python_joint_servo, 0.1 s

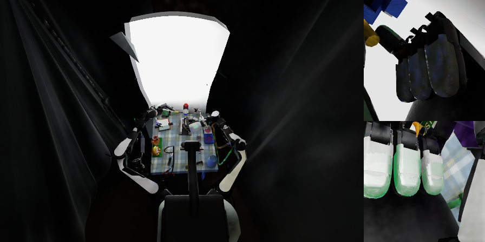R joints -15 -87 111 -101 88 -72, 537 2 180, 51 46 -73, 67 -74 0, 18, tips 50 99 67, 59 63 77, 27 85 -5, 45 78 -12, 57 80 -32. L joints 6 -69 94 -37 25 17, 564 84 250, 8 -97 23, 87 -5 -49, 12, tips 38 -92 71, 40 -58 76, 18 -76 6, 34 -76 -8, 49 -75 -21. Camera -171 38 1256, 55 -1 -84, -1 -100 0
right.servo_j([-0.262, -1.514, 1.938, -1.763, 1.538, -1.250])
right.gripper.move(0.018)
right.move_thumb(0.050, 0.099, 0.067)
right.move_index(0.059, 0.063, 0.077)
right.move_middle(0.027, 0.085, -0.005)
right.move_ring(0.045, 0.078, -0.012)
right.move_little(0.057, 0.080, -0.032)
left.servo_j([0.097, -1.197, 1.636, -0.639, 0.435, 0.289])
left.gripper.move(0.012)
left.move_thumb(0.038, -0.092, 0.071)
left.move_index(0.040, -0.058, 0.076)
left.move_middle(0.018, -0.076, 0.006)
left.move_ring(0.034, -0.076, -0.008)
left.move_little(0.049, -0.075, -0.021)

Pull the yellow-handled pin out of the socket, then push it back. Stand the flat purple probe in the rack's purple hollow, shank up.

right.servo_j([-0.327, -1.345, 1.715, -1.715, 1.415, -1.284])
right.gripper.move(0.000)
left.servo_j([0.097, -1.197, 1.636, -0.637, 0.435, 0.289])
left.gripper.move(0.000)
left.move_thumb(0.038, -0.093, 0.071)
left.move_index(0.040, -0.057, 0.076)
